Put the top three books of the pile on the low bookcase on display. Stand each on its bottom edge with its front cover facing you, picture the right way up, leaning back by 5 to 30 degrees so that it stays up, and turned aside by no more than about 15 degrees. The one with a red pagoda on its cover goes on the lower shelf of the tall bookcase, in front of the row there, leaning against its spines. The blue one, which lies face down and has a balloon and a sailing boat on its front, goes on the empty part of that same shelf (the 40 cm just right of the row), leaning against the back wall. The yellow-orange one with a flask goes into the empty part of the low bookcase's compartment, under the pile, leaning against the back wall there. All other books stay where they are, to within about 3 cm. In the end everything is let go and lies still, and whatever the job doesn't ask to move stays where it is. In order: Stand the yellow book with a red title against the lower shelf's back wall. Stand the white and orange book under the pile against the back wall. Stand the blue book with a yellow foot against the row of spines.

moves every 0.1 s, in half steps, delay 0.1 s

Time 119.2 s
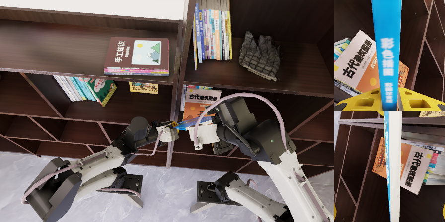C559 R537646321481583553479444580093 L512672336588526539522550416010

L508474500512506497492
L506476502510504495492
L506476502508504496492
L504482502506502496492
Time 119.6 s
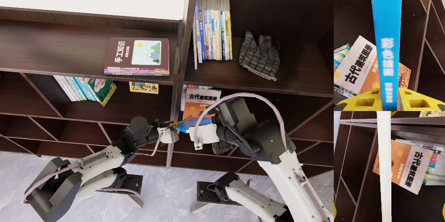C559 R537646321481583553479444580093 L513671335589525538519555419010

L502488500
L500494500
L500496500
L500496500
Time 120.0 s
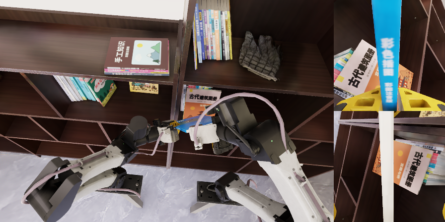C559 R537646321481583553479444580093 L513669335590523537519556419010

L500496500
L500496500
hold
L500496500
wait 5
R493536522500498500460
R487570545500498502460
R486588541494496500463
